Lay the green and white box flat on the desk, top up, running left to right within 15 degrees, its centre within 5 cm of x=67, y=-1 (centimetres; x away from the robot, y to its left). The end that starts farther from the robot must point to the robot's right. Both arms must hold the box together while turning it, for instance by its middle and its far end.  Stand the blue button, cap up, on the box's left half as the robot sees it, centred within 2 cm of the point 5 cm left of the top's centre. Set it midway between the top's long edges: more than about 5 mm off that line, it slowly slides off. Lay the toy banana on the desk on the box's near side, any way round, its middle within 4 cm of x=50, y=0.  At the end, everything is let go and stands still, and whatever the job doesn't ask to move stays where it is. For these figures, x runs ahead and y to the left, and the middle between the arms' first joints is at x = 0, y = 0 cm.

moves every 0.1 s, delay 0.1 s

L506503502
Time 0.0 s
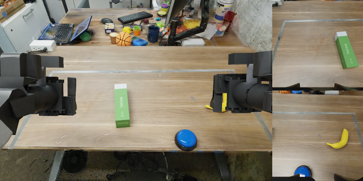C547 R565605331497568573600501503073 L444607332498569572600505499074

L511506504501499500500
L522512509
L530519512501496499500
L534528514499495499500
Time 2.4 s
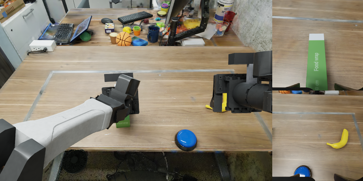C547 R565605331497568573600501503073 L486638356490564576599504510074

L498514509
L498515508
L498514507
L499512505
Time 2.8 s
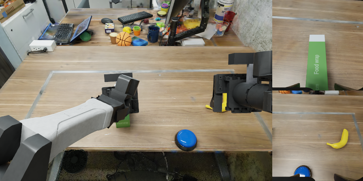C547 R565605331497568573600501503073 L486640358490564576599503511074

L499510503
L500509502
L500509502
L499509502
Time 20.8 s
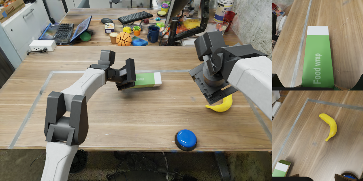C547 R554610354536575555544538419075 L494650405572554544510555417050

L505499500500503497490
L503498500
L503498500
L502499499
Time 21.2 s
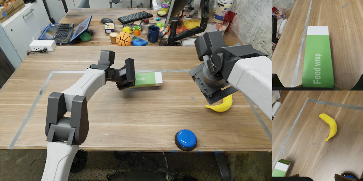C547 R554610354536575555544538419075 L495650405573552544510556417050

L502500498
L502500498
L502501498
L502501498
L501501498
L501501498
L502501498
L502504498
L501507498
L501509497498501499490
L501512497
L501515497497501499490
L501516497497501500490
L501518496496501500490
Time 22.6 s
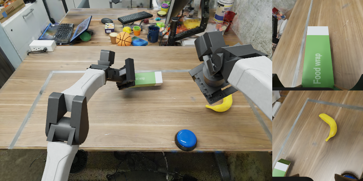C547 R554610354536575555544538419075 L495651405574552543510555417050

L501517496496501500490
L501513496497500500490
L501515496496500500490
L501518495496500500490
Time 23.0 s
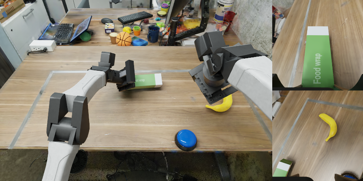C547 R554610354536575555544538419075 L495653405574553543509555417050

L501520495496500500490
L501523495495500500490
L500500500500500500490
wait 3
L500501500500500500516
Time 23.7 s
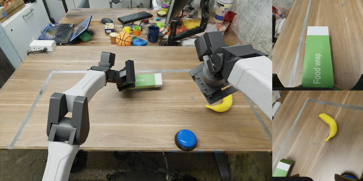C547 R554610354536575555544538419075 L495653406574552543509555417050

L500501500500500500516
L500501500500500500516
L500502499
L500504497
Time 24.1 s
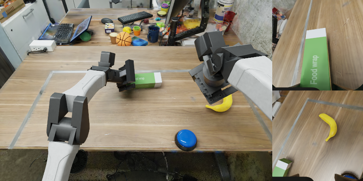C547 R554610354536575555544538419075 L495652407574551544510557418066

L499506496497500501500
L499505496497500501500
R499502497501497498500 L499506495497500501508
R499504494501494497500 L499509494496500501508
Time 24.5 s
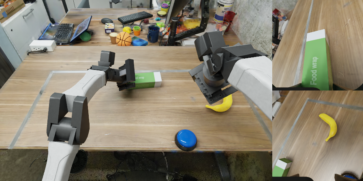C547 R554610354536575555544538419075 L495651407574550545509558419069

R498508489503489494500 L499503494497500500505
R497507486505485493500 L499496495
R495505484507481491500 L499481496500500500500
R493503486509478490500 L499466497503499499500
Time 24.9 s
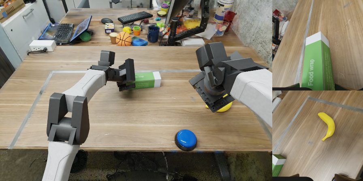C547 R556616347535573558555534424075 L496650407574550545509559419075

R491499495508482492500 L499470496
R491499497508482492500 L499458496504499499500
R491501497509481492500 L498449495506499499500
R492504493507483493500 L498453495505499499500
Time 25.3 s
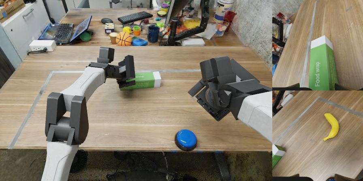C547 R555619343530567569570534437075 L496642408575547547510562422075

R491504490507481492500 L494459487499496499500
R490503491509478491500 L491468479493492499500
R490507487509475489500 L487476472487489500500
R490508485509474488500 L484479469484487500500
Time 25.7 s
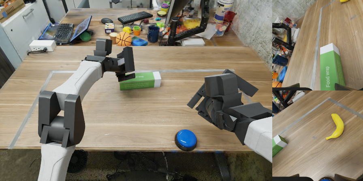C547 R555623337521561576583530453075 L495630406574545550513563424075

R489506487509473488500 L485486473485487500500
R488506488509473488500 L485495475487489500500
R488507487509473488500 L484502474488488499500
R489508486509473487500 L482505472488488499500
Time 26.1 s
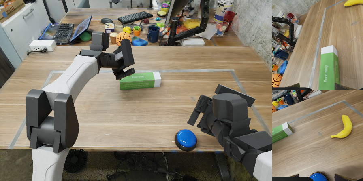C547 R554628330507554584595522477075 L492625400571548552521557420075

R490510484509473487500 L478499470489485497500
R490511484509473487500 L475489470492483496500
R490517485509473487500 L472481468494480495500
R490524485509473487500 L472477468495479494500
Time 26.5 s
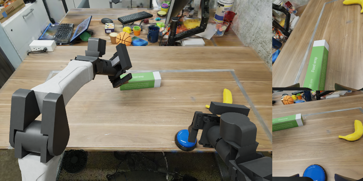C547 R553633324492548587599511503075 L486628390565553555532546417075

R489531493507479490500 L471478468494478494500
R489534501506485493500 L471482466493477494500
R490524508506491497500 L469488463491476493500
R492514510506495499500 L468492460489476493500
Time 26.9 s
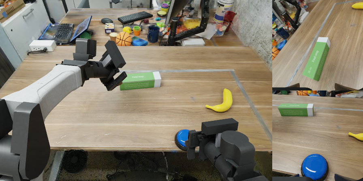C547 R551648320482549585598502520075 L479620380557551564550541423075

R493499510507497500500 L475495471491481495500
R495493509507498501500 L475495471491481495500
R497494505505499501500 L474498465490479494500
R498500501 L477504465490482495500
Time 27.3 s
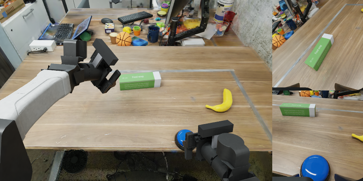C547 R550647323480543588598502521075 L473617372549552570564533431075

R498504499 L475500463489481495500
R498505498 L473499462489479494500
R498506497 L477504464488482495500
R498506497 L475506459487481495500
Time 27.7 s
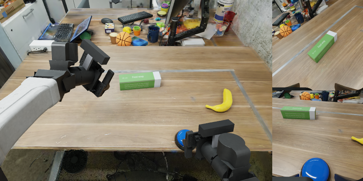C547 R550646324480542589598502521075 L466612364540552575576527441075

R499506497 L473507457486480494500
R499506497 L477512460486482495500
R499506497 L474510457485481495500
R498506497 L474509456485481494500
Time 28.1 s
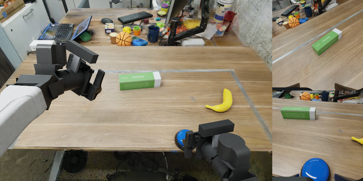C547 R550646324480542589598502521075 L460609357532554578585519452075

R498506497 L477513457485483495500
R499506497 L478513458486483495500
R499505498 L481514461486485496500
R499505497 L482516462486486496500
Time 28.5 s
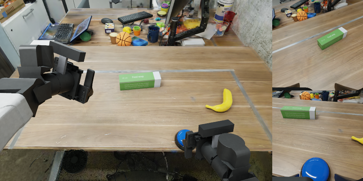C547 R550646323480542588598502521075 L454606349524557579592512463075

R499504498 L483516465487487496500
R499504498 L487516468488489497500
R499504498 L490516471488490497500
R499504498 L491516473489492498500
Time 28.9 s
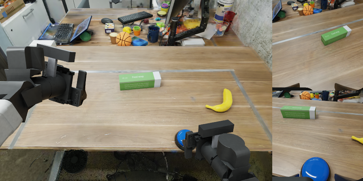C547 R550647323480542588598502521075 L451605344519560578595508471075

R499504498 L491516475490492498500
R499504498 L491514475491492499500
R499504498 L491513476491492499500
R499503498 L492514476491493498500
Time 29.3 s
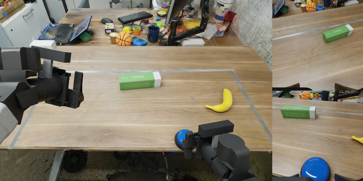C547 R550647323480543588598502521075 L449605341516562577597506475075

R499502499 L493515479491494499500
L495515481492495499500
L497515483493496499500
L497514484493497500500
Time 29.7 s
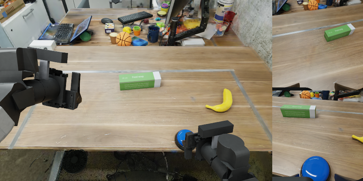C547 R550647323480543588598502521075 L448605340515563576597504477075

L497514484493497500500
L498515485493497500500
L498514485493497500500
L497514485493497500500
L497514485494497500500
L497513485494497500500
L498513486494497500500
L497513486494497500500
L497514486494497500500
L498513486494497500500
L497513486494497500500
L497513486494497500500
L498514486494497500500
L498514486494497500500
L497513486494497500500
L497514486494497500500
L497513486494497500500
L498514486494497500500
L498514486494497500500
L497513486494497500500
L497513486494497500500
R499502502 L498514486494497500500
R499505503 L498513486494497500500
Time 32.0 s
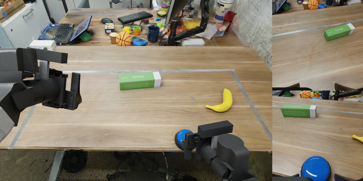C547 R550648323480543588598502522074 L448605340515563576597504477075

R498510507 L498514486494497500500
R498511509 L497513486494497500500
R498507508 L497513486494497500500
R498502509 L497513486494497500500
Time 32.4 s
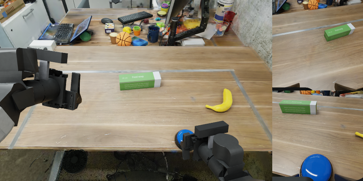C547 R549653324480547586597502522074 L448605340515563576597504477075

R498498510504500500500 L498514486494497500500
R498500510503500500500 L498513486494497500500
R499501509 L498512487494497500500
R499500510 L498510489495497500500
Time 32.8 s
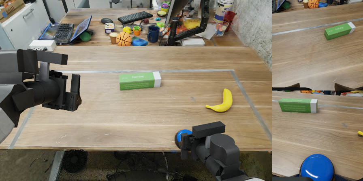C547 R549655326479546586597502523074 L447606339514564575597504478075

R498500511503500501500 L498510489495498500500
R498497510503500501500 L499509490496498500500
R499494508503500501500 L499509490496498500500
R499491508504500501500 L499509490496498500500
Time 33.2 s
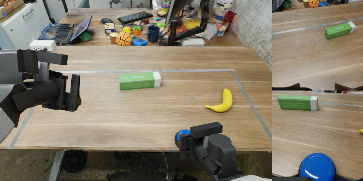C547 R548657326479546586597502523074 L447606339514564575598504478075

R499491507503501501500 L499509490496498500500
R500493506 L499509490496498500500
R500494505 L499508491496498500500
R500494506 L500505494497499499500
